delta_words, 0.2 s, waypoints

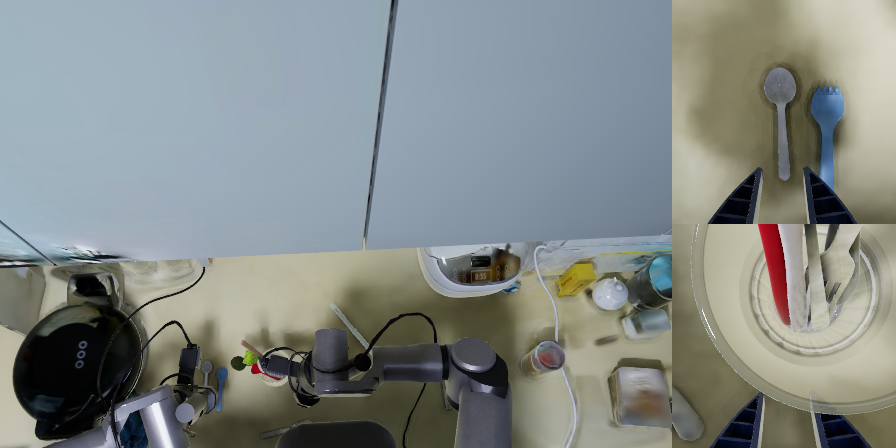R -76 1264 216, -28 96 5, 23 2 97, 28. L -319 1254 198, -1 94 34, 100 0 1, 26. Camera 1315, 0 89 46, 100 0 0

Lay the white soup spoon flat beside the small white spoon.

R right 84 down 15 away 84 cw 23 tipright 1 L right 0 close 1
